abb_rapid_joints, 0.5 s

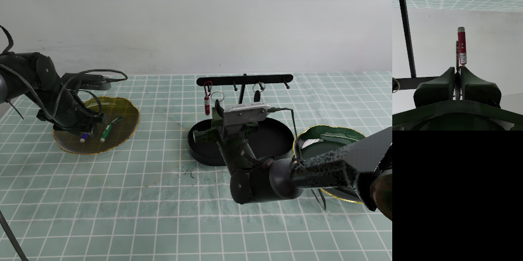R joints 44 119 -56 37 -59 -18, 447 -24 142, 97 22 -6, -22 98 0, 7. L joints -1 103 -77 -2 50 7, 416 292 113, 32 -1 -95, 9 100 2, 35. Camera 8 23 527, 70 1 -71, 0 -100 -1
T_ROB_R: MoveAbsJ [44.2,118.9,-56.5,36.8,-59.4,-17.6], vmax, fine, tool0;
T_ROB_R: g_MoveTo 7.2;
T_ROB_L: MoveAbsJ [-1.0,103.2,-77.0,-2.4,49.9,6.6], vmax, fine, tool0;
T_ROB_L: g_MoveTo 34.6;

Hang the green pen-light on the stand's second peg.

T_ROB_R: MoveAbsJ [45.1,121.1,-60.8,38.9,-57.9,-19.4], vmax, fine, tool0;
T_ROB_R: g_MoveTo 1.5;
T_ROB_L: MoveAbsJ [-0.6,122.7,-100.7,-2.4,60.4,8.0], vmax, fine, tool0;
T_ROB_L: g_MoveTo 34.4;
